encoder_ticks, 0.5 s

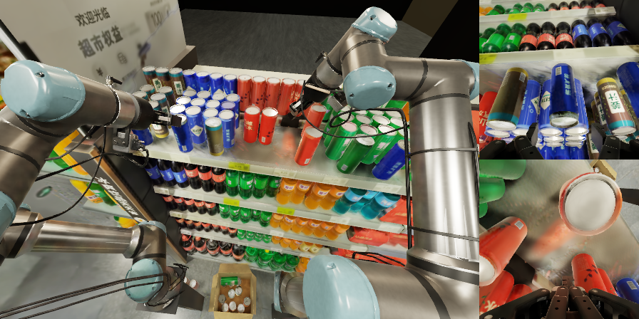R joints 86 -97 66 -76 -72 -45, 469 -141 139, 30 29 -91, -69 72 0, 0. L joints 20 -132 90 -75 -49 -51, 350 250 175, 73 -12 -67, 16 99 0, 72. Camera -79 5 502, 67 4 -75, 8 -100 2
3031,946,2798,1179,1230,1538,0,2271,543,3069,1191,1486,1472,72

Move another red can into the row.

2995,932,2757,1250,1245,1485,41,2271,543,3069,1191,1486,1472,73
